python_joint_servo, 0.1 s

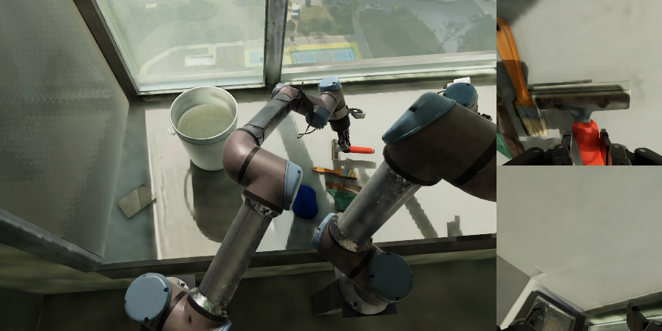R joints 43 -74 118 -176 -102 -8, 496 -733 281, 29 -63 -72, 74 63 -25, 87. L joints -125 -160 -39 -76 60 -284, 546 -397 55, -35 -37 -86, 91 -36 -22, 33. Camera -93 43 1121, 48 -2 -88, -7 -100 -2
right.servo_j([0.742, -1.285, 2.056, -3.074, -1.775, -0.131])
right.gripper.move(0.087)
left.servo_j([-2.174, -2.787, -0.680, -1.332, 1.050, -4.958])
left.gripper.move(0.033)

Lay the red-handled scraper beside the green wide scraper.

right.gripper.move(0.088)
left.servo_j([-2.181, -2.802, -0.667, -1.327, 1.049, -4.971])
left.gripper.move(0.016)
